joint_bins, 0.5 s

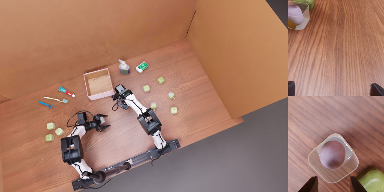R joints 17 117 86 -51 -6 -26, 393 -119 68, 10 13 -99, 67 -74 -3, 28. L joints -9 120 56 -10 63 68, 327 42 43, -2 -90 -43, -100 0 4, 69. Camera 3 -113 1429, 28 -11 -95, -37 -93 0

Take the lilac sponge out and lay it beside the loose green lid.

131 133 126 133 131 135 74 128 128 127 129 128 129 195
